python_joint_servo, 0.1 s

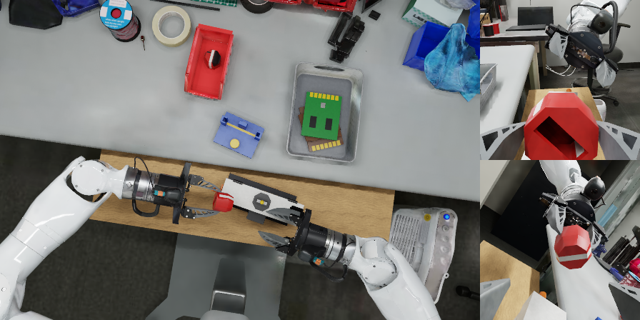R joints -22 -7 -11 -114 33 -47 21, 324 -58 114, 17 98 -5, 82 -12 57, 65. L joints -17 -21 42 -97 -80 -23 -62, 360 70 119, -3 -97 -23, -100 4 -4, 46. Camera 419 25 1004, 6 1 -100, 15 -99 0
right.servo_j([-0.381, -0.118, -0.196, -1.985, 0.570, -0.824, 0.358])
right.gripper.move(0.065)
left.servo_j([-0.305, -0.371, 0.725, -1.697, -1.389, -0.394, -1.081])
left.gripper.move(0.046)

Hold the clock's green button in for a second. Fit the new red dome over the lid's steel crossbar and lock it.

right.servo_j([-0.305, -0.377, -0.139, -1.690, 0.644, -1.007, 0.514])
right.gripper.move(0.066)
left.servo_j([-0.099, -0.454, 0.632, -1.673, -1.567, -0.553, -1.045])
left.gripper.move(0.000)
